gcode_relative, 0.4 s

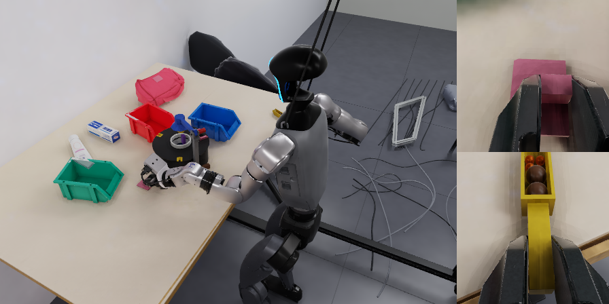R 159 -378 11, 82 -29 -50, -33 -94 0, 12. L 411 203 17, 87 5 -50, 6 -100 1, 16. Camera -285 827 881, 40 -66 -64, -85 -52 0

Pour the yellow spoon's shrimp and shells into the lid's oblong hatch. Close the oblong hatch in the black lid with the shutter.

T1 G91 G1 X-0.6 Y-0.4 Z9.3 A0.0 B0.0 C0.0 S0.0
T2 G91 G1 X0.0 Y0.9 Z8.5 A-0.1 B-0.1 C-0.1 S0.0
